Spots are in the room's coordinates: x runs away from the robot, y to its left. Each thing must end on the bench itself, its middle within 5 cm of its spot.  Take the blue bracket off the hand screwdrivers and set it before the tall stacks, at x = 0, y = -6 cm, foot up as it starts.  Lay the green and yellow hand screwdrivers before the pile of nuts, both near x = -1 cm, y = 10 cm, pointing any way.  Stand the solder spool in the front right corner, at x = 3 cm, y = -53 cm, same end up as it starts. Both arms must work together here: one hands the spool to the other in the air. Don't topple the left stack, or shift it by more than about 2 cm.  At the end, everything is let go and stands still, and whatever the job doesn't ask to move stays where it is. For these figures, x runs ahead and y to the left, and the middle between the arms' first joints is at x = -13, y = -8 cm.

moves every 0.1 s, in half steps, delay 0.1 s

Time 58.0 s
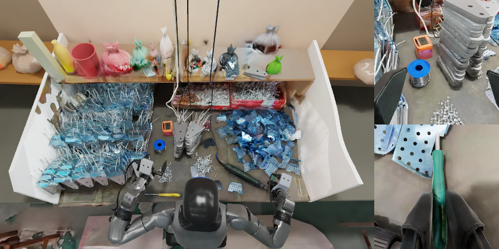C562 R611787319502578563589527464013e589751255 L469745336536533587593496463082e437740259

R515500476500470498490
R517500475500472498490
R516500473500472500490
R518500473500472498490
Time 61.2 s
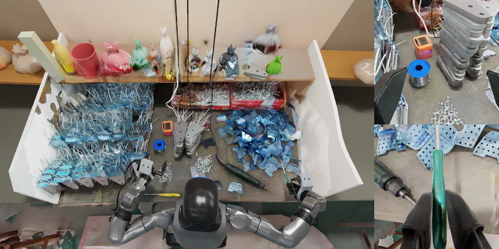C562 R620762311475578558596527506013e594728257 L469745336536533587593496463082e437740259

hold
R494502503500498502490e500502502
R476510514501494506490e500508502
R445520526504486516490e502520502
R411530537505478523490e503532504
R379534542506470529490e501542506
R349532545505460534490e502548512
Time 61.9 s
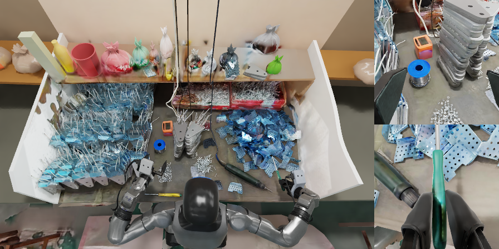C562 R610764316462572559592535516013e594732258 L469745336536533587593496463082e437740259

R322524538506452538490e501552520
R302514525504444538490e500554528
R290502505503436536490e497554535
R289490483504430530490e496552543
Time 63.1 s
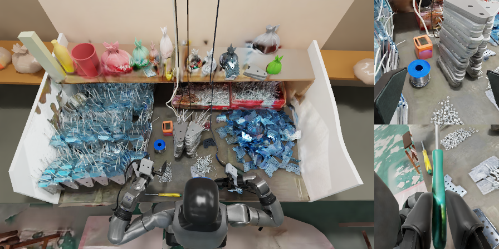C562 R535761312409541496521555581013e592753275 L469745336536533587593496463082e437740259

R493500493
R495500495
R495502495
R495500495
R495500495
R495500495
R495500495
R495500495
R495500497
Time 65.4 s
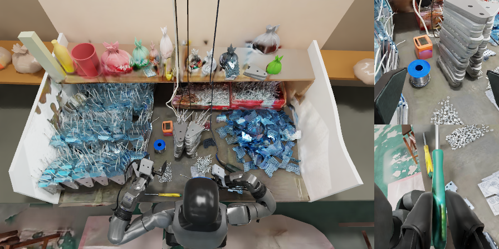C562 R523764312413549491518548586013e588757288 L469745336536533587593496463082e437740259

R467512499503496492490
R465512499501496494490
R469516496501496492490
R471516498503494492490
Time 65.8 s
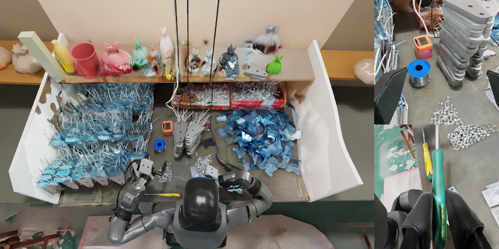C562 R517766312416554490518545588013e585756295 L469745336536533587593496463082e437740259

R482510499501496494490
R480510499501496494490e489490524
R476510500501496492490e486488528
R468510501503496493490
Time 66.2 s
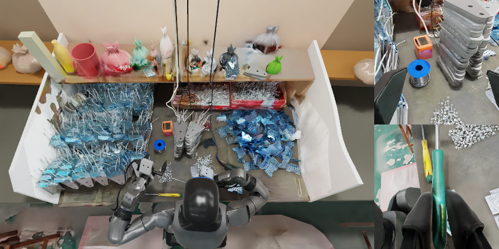C562 R513768311419558488517542589013e582756300 L469745336536533587593496463082e437740259

R468512501503496493490
R468512501503496493490
R470512502503496492490
R470514500503496492490
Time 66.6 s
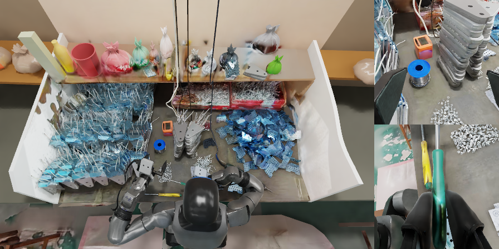C562 R507769312422561487516540590013e577756305 L469745336536533587593496463082e437740259

R482510501503496493490
R480508501503496493490e483488521
R476508503505496493490e477486526
R466508503505496493490
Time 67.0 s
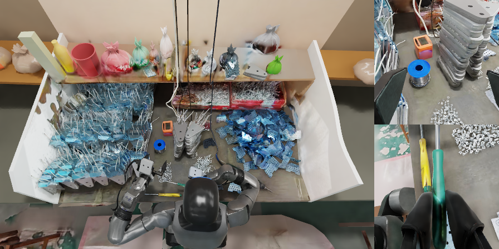C562 R503771312425565487516537592013e573756310 L469745336536533587593496463082e437740259

R466510503503496493490
R468510505505496493490
R468510505505496493490
R469510507507496491490
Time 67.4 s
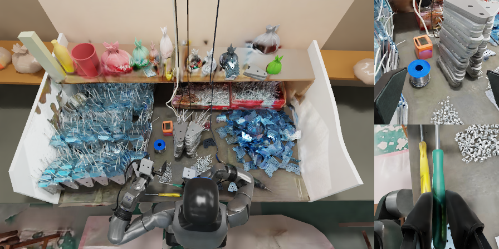C562 R497773311429568485514535593013e567754314 L469745336536533587593496463082e437740259

R479506507505498493490
R481508507505498493490
R477508505505498495490
R468508505507496493490
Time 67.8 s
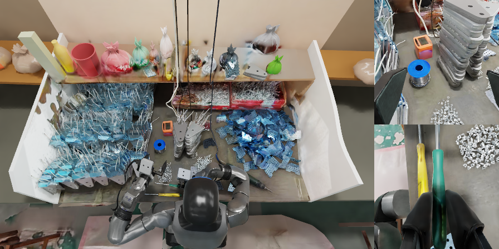C562 R493775312432572485514533593013e561754316 L469745336536533587593496463082e437740259

R469510509509496493490
R469510509509496493490
R469512511509496493490
R471510508507496493490
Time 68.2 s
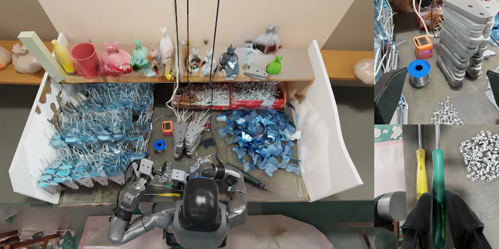C562 R487777312436575485512529595013e554753318 L469745336536533587593496463082e437740259

R477516507507498495490
R481522507506498497490
R481524507506498497490
R481522507
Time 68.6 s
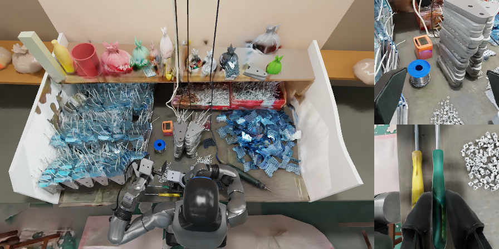C562 R484781312439578485512527596013e550753318 L469745336536533587593496463082e437740259

R487524506
R491524505
R493524505
R493514507
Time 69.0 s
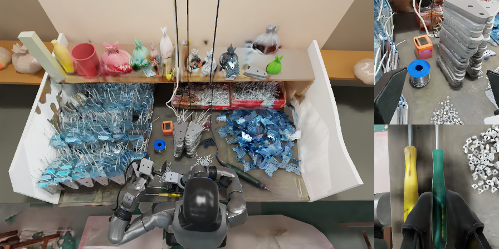C562 R482786312440579485512527596013e549754317 L469745336536533587593496463082e437740259

R495502507
R497498507
R499498504
R497496505504500501514
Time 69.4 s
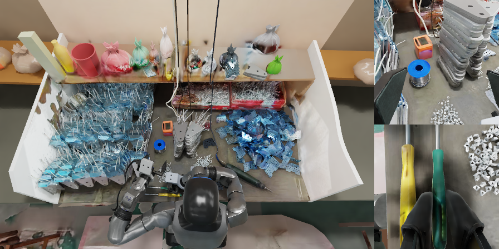C562 R482787312440578485511527596013e549755317 L469745336536533587593496463082e437740259

R497496505504500501509
R499496504504500501506
R499498506
R499498504
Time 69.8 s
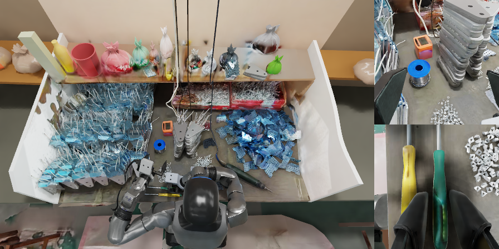C562 R482787312439578485511527596022e549755317 L469745336536533587593496463082e437740259

R499498504
R505460507
R511422506
R532404509506498513500
R550412511510498525500
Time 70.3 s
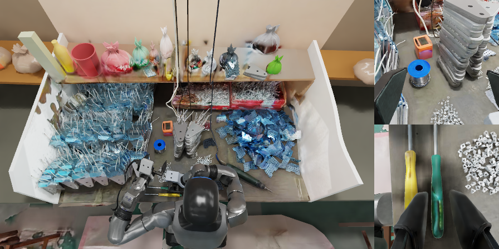C562 R484780313439579487512525596022e551753318 L469745336536533587593496463082e437740259

R563422517515500534540
R563424513516498538540
R561424519520500541540
R560422523522502541526
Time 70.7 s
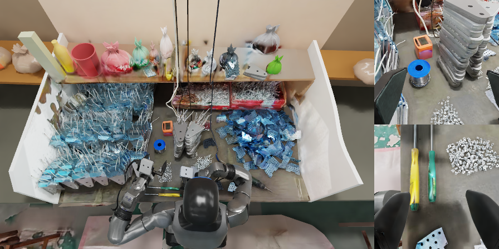C562 R497769315427568491510523597062e567752314 L469745336536533587593496463082e437740259

R560422525525502543513
R562420525525502543500
R537440521520500529500
R510460515516498516500
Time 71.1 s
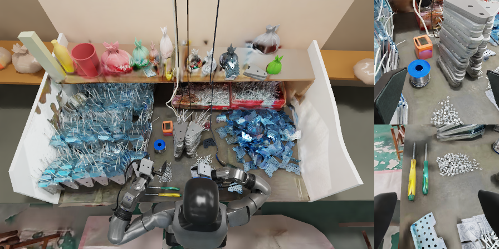C562 R510760318414550498509518598081e584751302 L469745336536533587593496463082e437740259

R495480507511498506500
R499490506506500501500
R499492506
R499494506
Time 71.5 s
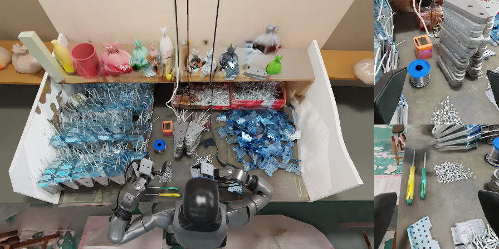C562 R511757318412547499506514599081e585751300 L469745336536533587593496463082e437740259

R501496506
R501496506
R501496506
R501496506
R501496506
R501496506
R501496506
R501498504
R501498504
R501498504
R501498504
R501498504
R501498504
R501498504
hold
R511500504502500502500 L501504508500496500500
R522502509 L502510514500492500500
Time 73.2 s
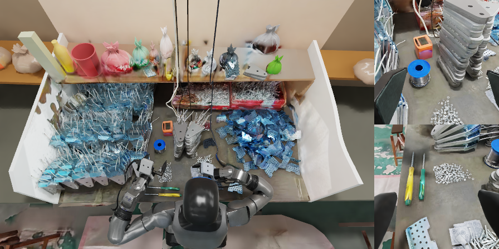C562 R511757319412547500507513599081e586751300 L469745336536533587593497463082e437740259

R530504512503502506500 L503514518502492500500
R530502512505500507500 L503516520502490500500
R530500512505500507500 L503516520502490502500
R530498512507500505500 L505516519500492500500
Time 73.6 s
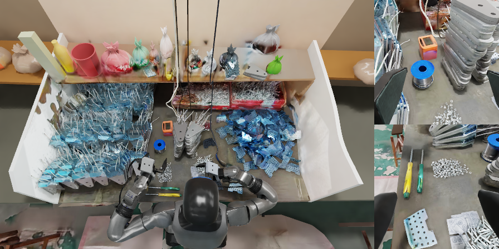C562 R516758320410544500507514599081e589750294 L468747340530533590595496469082e436740262

R530500512507500505500 L503516520500492500500
R530500512505500505500 L501514520502490500500
R522498509505500503500 L500510514502492502500
R522500509505500503500 L500512514500492502500
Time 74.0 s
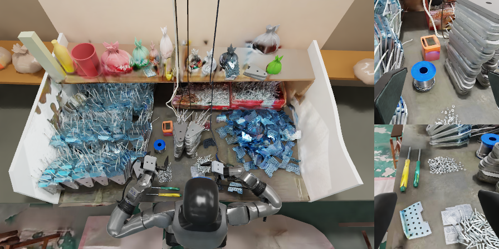C562 R521759322409542501507513599081e591750289 L469750343526532591596497473082e435740265

R525502506 L500512516500492502500
R532504509505500503500 L501514520502490500500
R534502509505500505500 L501516520502488500500
R534502509505500505500 L501516520502488500500e494486529
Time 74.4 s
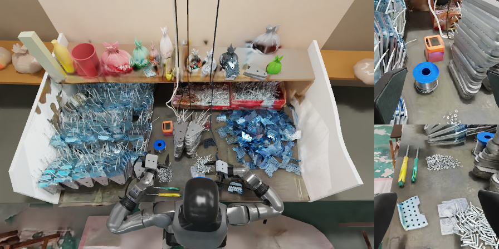C562 R526760323408540501507512599081e593749285 L469752346521532592598497479082e434739269

R532502509505500505500 L501518520500490500500e496482529
R532502509505500503500 L501516520502490500500
R532502509505500503500 L501514520502488500500
R523500507 L502512514500492500500
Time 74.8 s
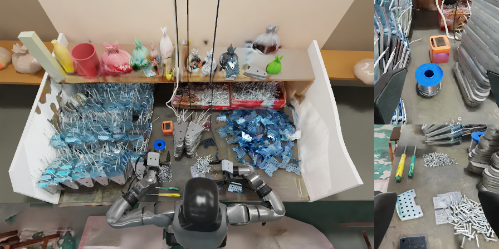C562 R532761324407537502507511599081e593749282 L469755350514531594599498486082e434738274

R513500504 L500518514498490500500
R504500499 L499520518496488501500
L499524520496486503500
L497532519494484501500
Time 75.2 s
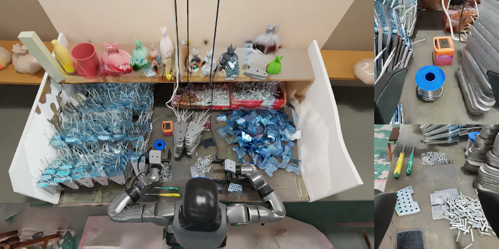C562 R534761325407536503507509599081e593749281 L470757353508531595600497492082e434738280

L497534519492486501500
L498530514492488503500
L496528511490490503500
L496524511490490503500
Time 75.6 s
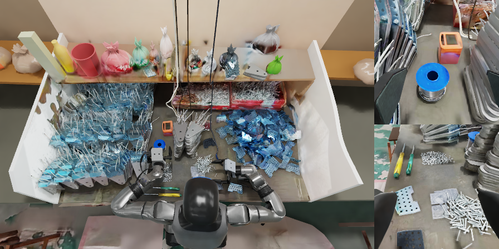C562 R534761325407536503507509599081e593749281 L469761356500535594600496501082e436743285

L496520511492490503500
L497520508492490501500
L495518507492492501500
L497514508494494501500
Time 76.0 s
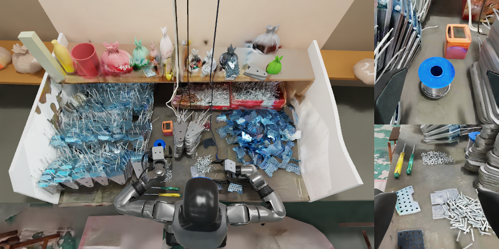C562 R534761325407536503507509599081e593749281 L468766358494540591600497508082e437746288

L499510508494494501500
L501504506
L501502504498498500500
L499502504498496500500
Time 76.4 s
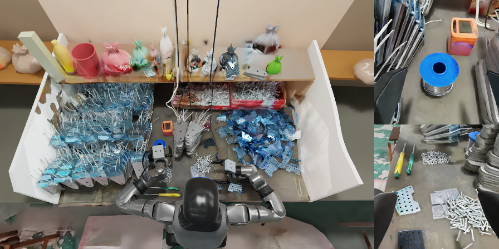C562 R534761325407536503507509599081e593749281 L467768359490544589599498512082e438748290

L501502506498496500500
L501502506496496501500
L501504504
L501504504496498501500
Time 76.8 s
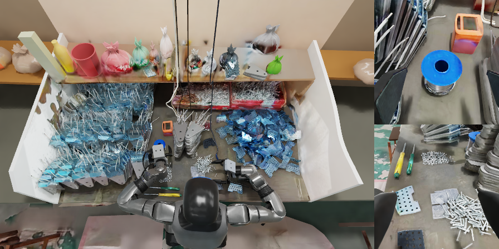C562 R534761325407536503507509599081e593749281 L467770359488547588599498515082e439749291

L501502506498496500500
L501502506498496500500
L501502506498496500500
L501502506496498501500
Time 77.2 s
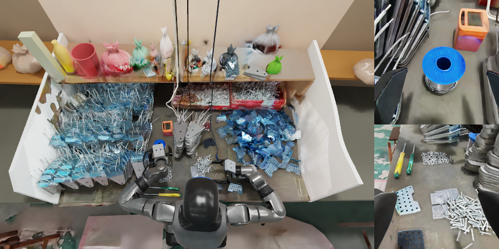C562 R534761325407536503507509599081e593749281 L466772360485549586598498518082e440750293

L501500506498498498500
L501502506498496498500
L503498506
L503494504
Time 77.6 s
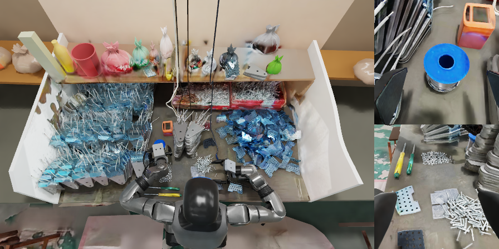C562 R534761325407536503507509599081e593749281 L466774360483552584598498521082e441751293

L503492504
L505490503
L503490504
L505490503
L505490503
L505490503
L505490503
L505490503
L505490503
L502492502
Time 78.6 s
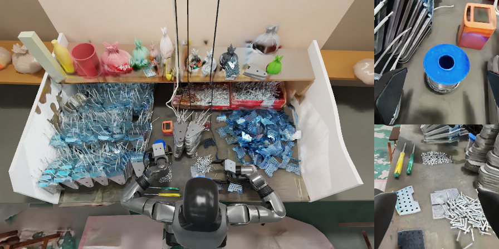C562 R534761325407536503507509599081e593749281 L466774360483552583598498521082e441751294

L502496500
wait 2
L496514515
L494530529
L489540536
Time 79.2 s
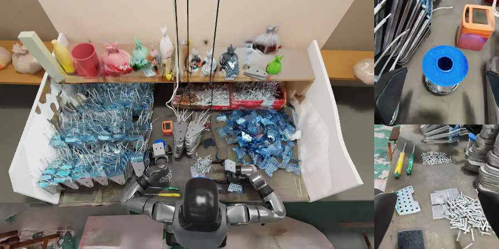C562 R534761325407536503507509599081e593749281 L466774362483552584598498521082e441752294

L489536534
L489532532
L491530532
L493518521
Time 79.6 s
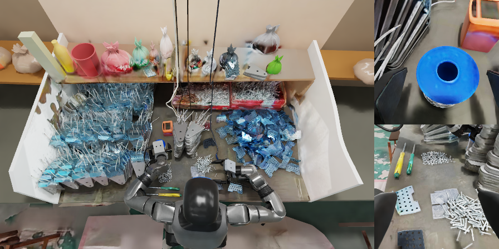C562 R534761325407536503507509599081e593749281 L465781367483552584598498521082e444755296

L498508510
L501498504
L501496504
L501496504502502500460
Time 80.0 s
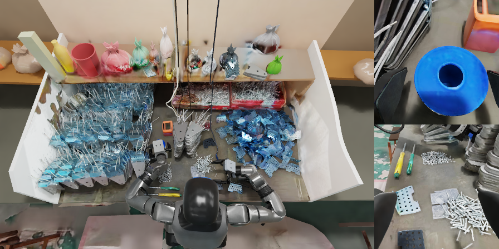C562 R534761325407536503507509599081e593749281 L464784369482552583598499521082e445756297

L501496504502502500460
L500496502502500502460
L498496502502500502460
L498496502502500502460
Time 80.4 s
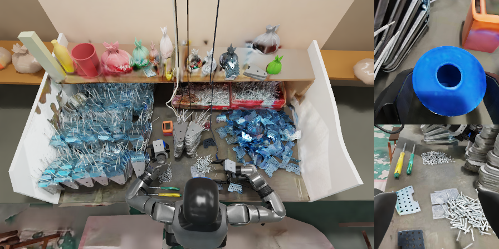C562 R534761325407536503507509599081e593749281 L464784369483552584598498520061e445755297

L500496502502500500460
L501468494
L502440486502502500490
L514418456504514499490
